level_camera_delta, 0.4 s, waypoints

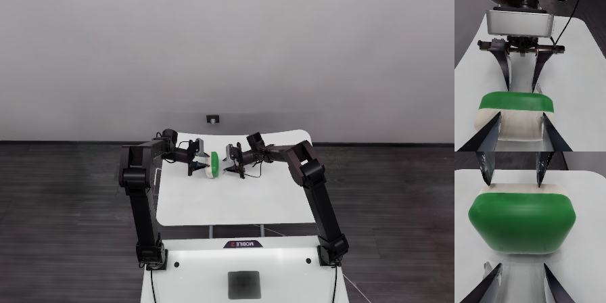R -18 1017 501, -86 51 -6, -6 1 100, 45. L -99 954 489, 87 50 3, 6 -5 -100, 45. Camera 1052, -1 87 49, 100 1 0

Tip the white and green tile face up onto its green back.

R491500497499499500499 L461501501503500500499
